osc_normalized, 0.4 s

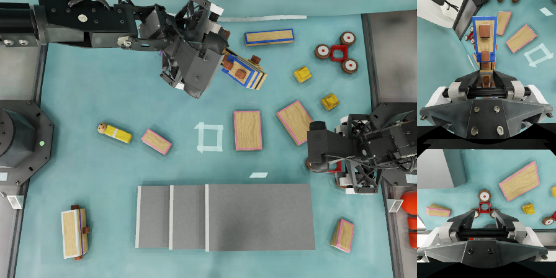R -47 -288 62, -1 0 -100, 100 -3 -1, 53. L 147 -16 176, 22 -66 -72, -69 42 -59, 31. Camera -131 8 668, 21 -1 -98, 0 -100 1

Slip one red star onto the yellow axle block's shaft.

[-0.001, 0.002, 0.001, 0.000, 0.000, 0.000, -0.61, 0.005, -0.070, -0.156, -0.234, -0.308, -0.205, 1.00]
